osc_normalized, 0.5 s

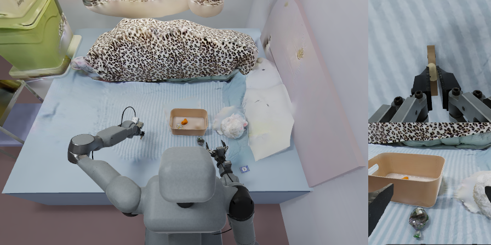R 423 -197 218, 95 17 -26, 17 -99 0, 100. L 557 318 41, 29 -7 -96, -27 -96 -1, 8. Camera -133 11 1383, 51 -1 -86, 0 -100 1

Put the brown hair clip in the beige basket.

[0.000, 0.000, 0.000, 0.000, 0.000, 0.000, -1.00, 0.122, -0.673, 0.481, -0.040, -0.121, -0.233, 0.97]
